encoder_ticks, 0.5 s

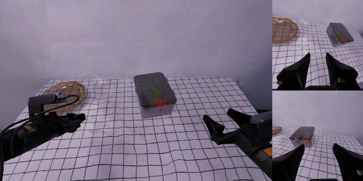R joints 10 28 -4 0 -5 -3, 224 -244 196, 94 22 -26, 24 -97 2, 84. L joints -6 42 -25 -26 30 9, 222 225 195, 71 -27 -65, -11 -96 27, 44. Camera 7 17 549, 69 2 -72, 0 -100 -2
2164,2368,2000,2053,1989,2018,84,1985,2527,1760,1757,2386,2146,44

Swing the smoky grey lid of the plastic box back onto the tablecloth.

2245,2548,1958,2140,1831,1917,74,1981,2782,1600,1584,2439,2207,13
